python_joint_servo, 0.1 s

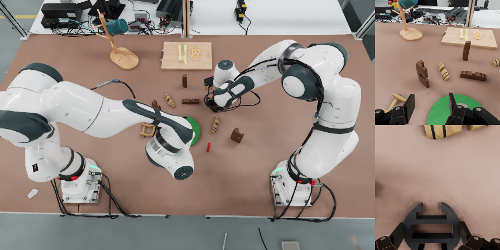R joints 36 25 4 -130 -4 155 21, 404 -181 8, 0 0 -100, 39 -92 0, 83. L joints -72 12 -23 -128 59 101 -142, 182 70 201, 80 21 -55, 25 -97 -1, 54. Camera -281 -27 1123, 44 2 -90, 2 -100 -1
right.servo_j([0.630, 0.441, 0.063, -2.265, -0.077, 2.706, 0.366])
right.gripper.move(0.083)
left.servo_j([-1.249, 0.216, -0.397, -2.235, 1.029, 1.760, -2.474])
left.gripper.move(0.054)

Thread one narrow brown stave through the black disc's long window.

right.servo_j([0.625, 0.392, 0.069, -2.265, -0.068, 2.657, 0.362])
right.gripper.move(0.044)
left.servo_j([-1.208, 0.153, -0.370, -2.272, 1.000, 1.880, -2.524])
left.gripper.move(0.055)
